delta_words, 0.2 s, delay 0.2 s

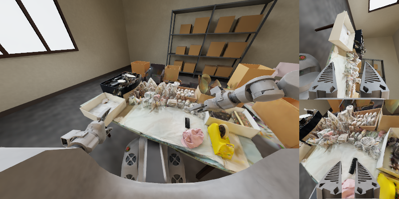R 335 427 453, -29 81 51, 95 31 4, 58. L -242 388 342, -1 39 92, 2 -92 39, 119. Base. Camera 587, 0 58 81, 100 1 0

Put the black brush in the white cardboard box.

R right 6 down 22 away 4 tipnear 8 cw 2 tipright 3 open 1 L right 0 close 1 B500500500
